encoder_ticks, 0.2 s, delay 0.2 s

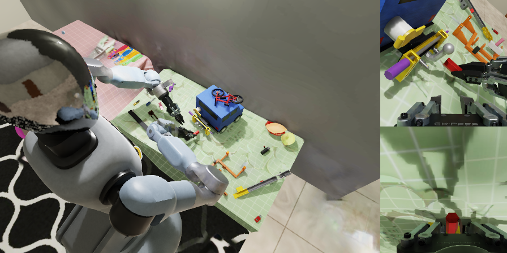R joints -17 79 -58 89 -92 1 -86, 485 19 46, 68 -17 -71, 12 99 -12, 19. L joints 1 -49 62 -53 -66 14 65, 490 114 67, -8 -84 -53, -79 -27 55, 27. Camera -15 -393 1122, 41 36 -84, 67 -75 0
1856,2944,1385,3059,1001,2057,1067,19,2062,1489,2750,1447,1302,2203,2791,27

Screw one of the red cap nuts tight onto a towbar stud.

1860,2950,1392,3045,1007,2060,1071,0,2062,1489,2750,1447,1302,2203,2791,27
